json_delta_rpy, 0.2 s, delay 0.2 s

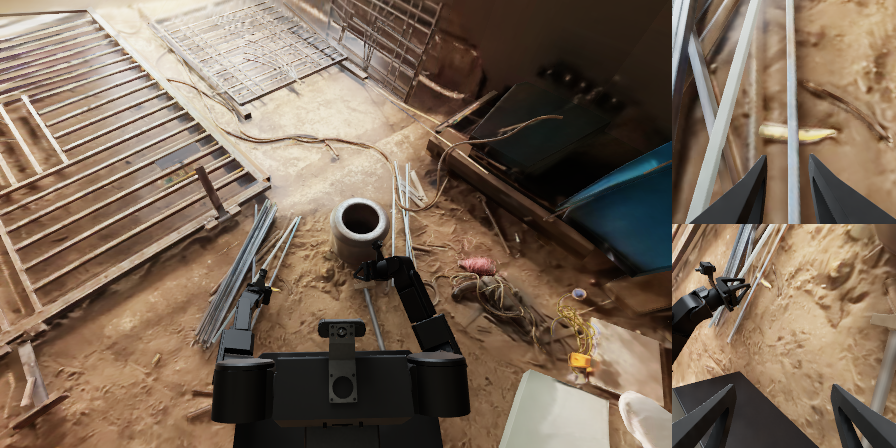R 442 -108 285, 16 67 -72, 29 -73 -62, 70. L 505 282 61, 63 -15 -77, -31 -95 -7, 31. Camera -144 29 1457, 57 -3 -82, -4 -100 2

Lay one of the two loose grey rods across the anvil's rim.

{"right": {"position": {"x": 0.2, "y": -0.1, "z": 0.3}}, "left": {"position": {"x": -1.3, "y": -1.5, "z": -2.2}, "grip": 0.32}}
